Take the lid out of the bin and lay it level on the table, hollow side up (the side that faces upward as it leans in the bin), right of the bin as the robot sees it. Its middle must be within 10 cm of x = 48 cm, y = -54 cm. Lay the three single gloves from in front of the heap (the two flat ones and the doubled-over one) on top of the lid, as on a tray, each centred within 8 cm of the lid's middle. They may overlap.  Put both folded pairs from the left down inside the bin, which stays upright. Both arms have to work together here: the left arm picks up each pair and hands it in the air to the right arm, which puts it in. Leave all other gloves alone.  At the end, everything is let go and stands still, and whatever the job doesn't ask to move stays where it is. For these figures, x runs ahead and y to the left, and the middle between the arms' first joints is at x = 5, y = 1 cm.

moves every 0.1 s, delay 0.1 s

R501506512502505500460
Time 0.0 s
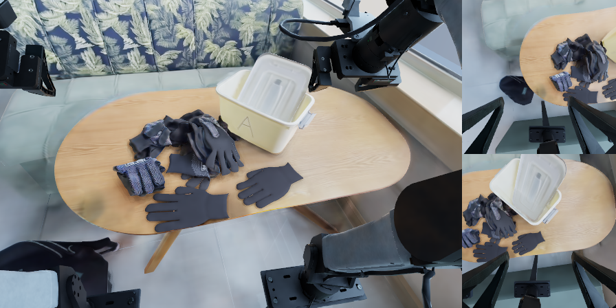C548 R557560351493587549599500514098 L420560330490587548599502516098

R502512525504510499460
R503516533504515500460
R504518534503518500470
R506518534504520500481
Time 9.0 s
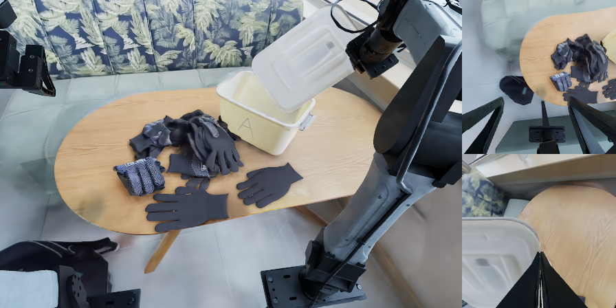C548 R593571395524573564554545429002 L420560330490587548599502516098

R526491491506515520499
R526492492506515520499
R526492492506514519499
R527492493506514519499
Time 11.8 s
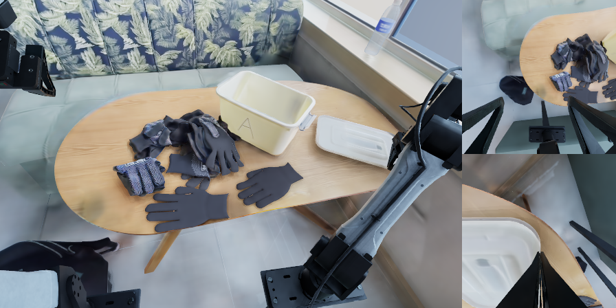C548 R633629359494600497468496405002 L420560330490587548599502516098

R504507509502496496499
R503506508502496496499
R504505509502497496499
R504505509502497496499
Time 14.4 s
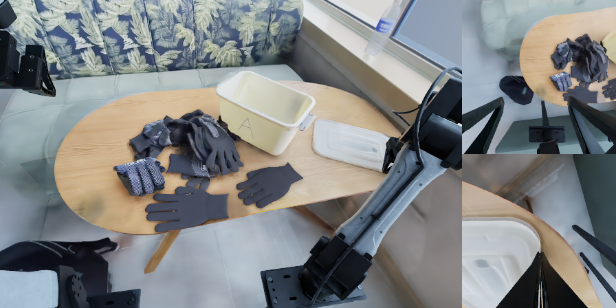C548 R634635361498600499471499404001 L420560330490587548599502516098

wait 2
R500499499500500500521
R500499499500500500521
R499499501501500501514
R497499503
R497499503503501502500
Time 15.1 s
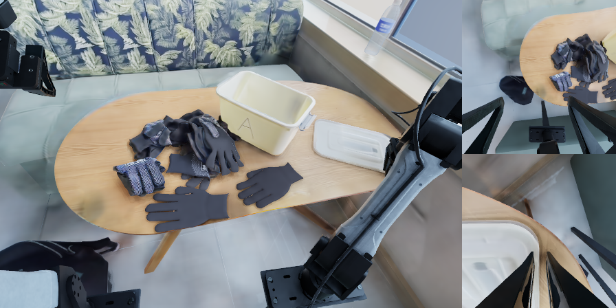C548 R635635360500600497472497404021 L420560330490587548599502516098

R497499504503500502500
R496484503502500502500
R495469502
R492459502
R487456503504501498500
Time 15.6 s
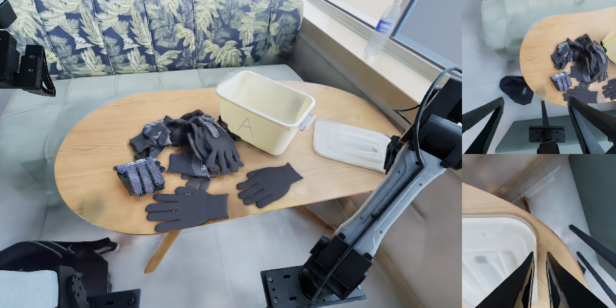C548 R634632360497600496472495404021 L420560330490587548599502516098

R483461503507494496528
R482464504510488494528
R480474500510482494514
R479483498508477495500
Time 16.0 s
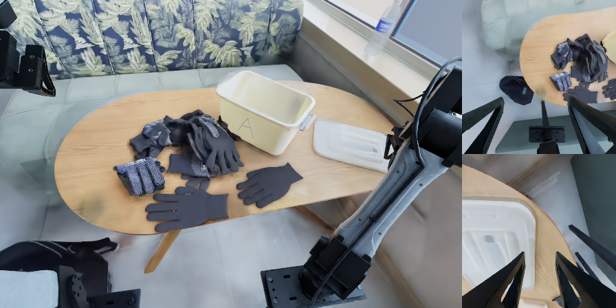C548 R629623360501600501480502402048 L420560330490587548599502516098

R476488496508474495500
R475488496508473495500
R474487496509472495500
R474487497509472494500
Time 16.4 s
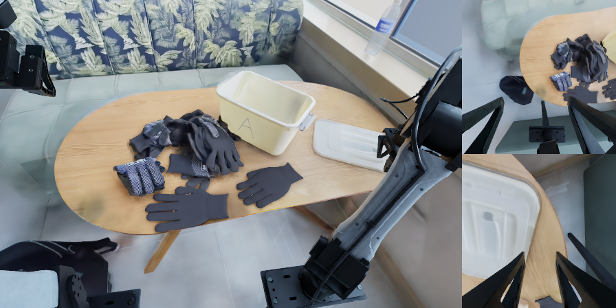C548 R623623359505600508502508400048 L420560330490587548599502516098

R473489497509472495500
R471490496509471495500
R472491496509471495500
R471491496509471495500
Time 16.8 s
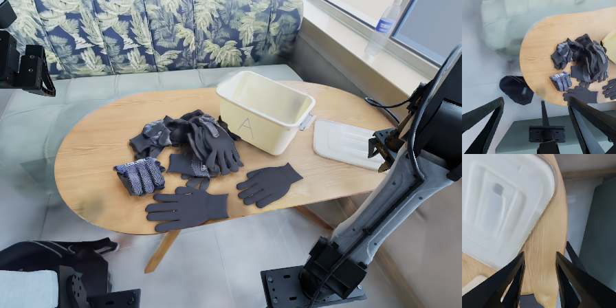C548 R616623357507598517529515406048 L420560330490587548599502516098

R471491497509471494500
R470492497509471494500
R470492497509471495500
R470493497509471495500
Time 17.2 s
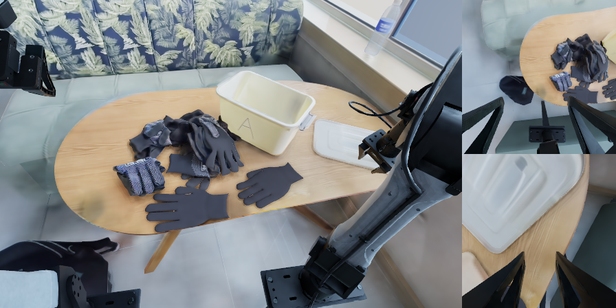C548 R609622356506596527555519419048 L420560330490587548599502516098

R470494497510471495500
R469494497510471495500
R469493497510471495500
R469493498510471495500
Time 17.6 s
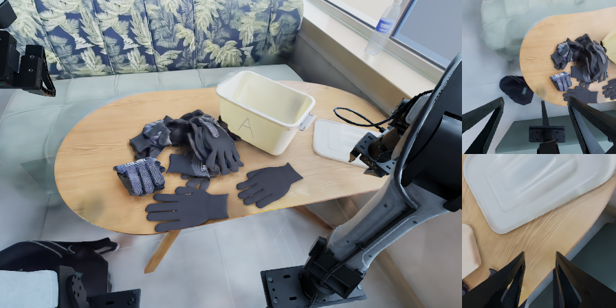C548 R601622355503594535575521438048 L420560330490587548599502516098

R468494498510471495500
R468494497511471495500
R467495497511471495500
R467494497511471495500
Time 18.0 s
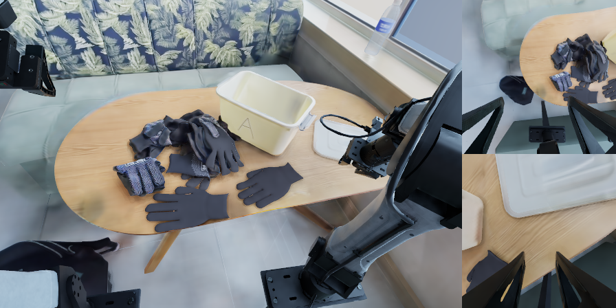C548 R593622353497591542590521462048 L420560330490587548599502516098

R467495497511470495500
R467495497511470495500
R467495496511470495500
R466495496511470495500
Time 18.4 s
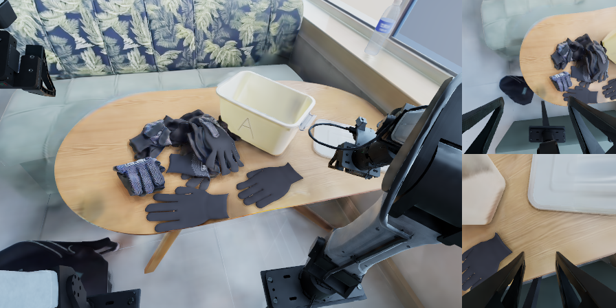C548 R585622352489588547598518490048 L420560330490587548599502516098

R467495497511471495500
R467495497512471495500
R468495496511472495500
R471495496510475496500
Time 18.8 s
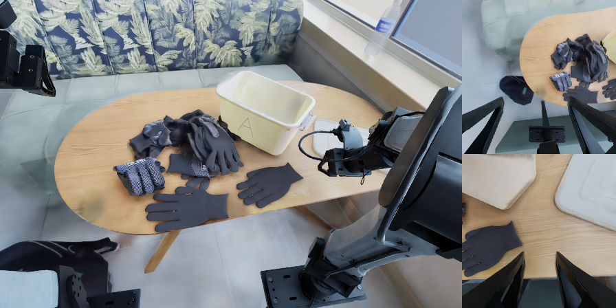C548 R577622351480585549598512519048 L420560330490587548599502516098

R475495496509479497500
R481496496507485499500
R482497496506488500500
R482497496506488500500
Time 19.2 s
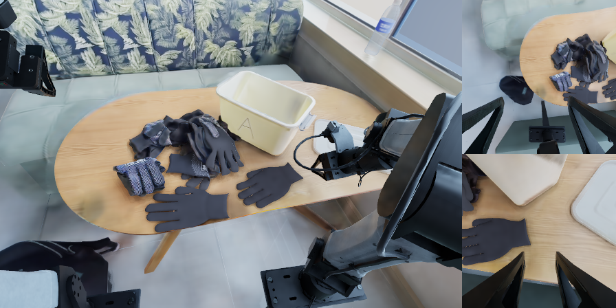C548 R572621350475583550593506537048 L420560330490587548599502516098

R481497496506488500500
R482496496506488500500
R482497496505488500500
R484497496505490501500
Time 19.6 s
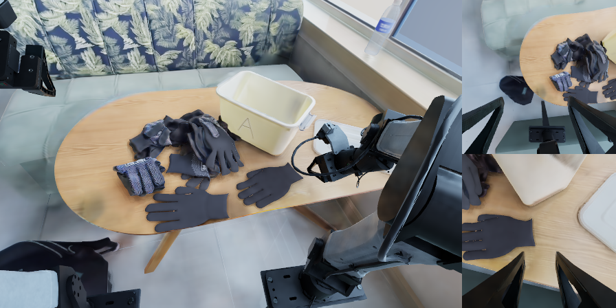C548 R569621350471582550588503547048 L420560330490587548599502516098

R487497495504493501500
R489498495503496502500
R490497496503497502500
R490497496502497503500
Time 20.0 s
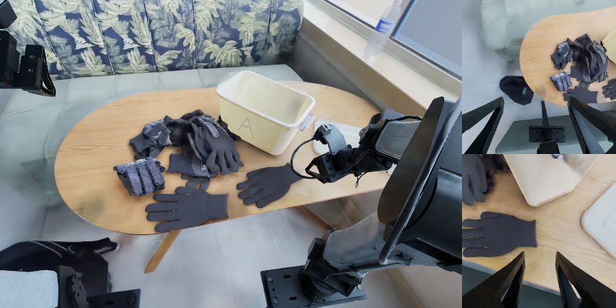C548 R568621350470581550586501551048 L420560330490587548599502516098

R491497496502498503500
R493498497502498502500
R495499498
R497500499
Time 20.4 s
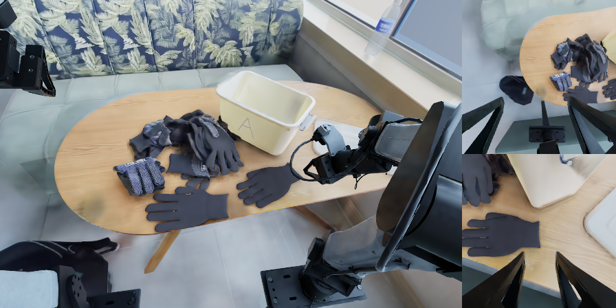C548 R566621349467580550585501553048 L420560330490587548599502516098

hold
hold
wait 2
R497510506501500501500
R493521512
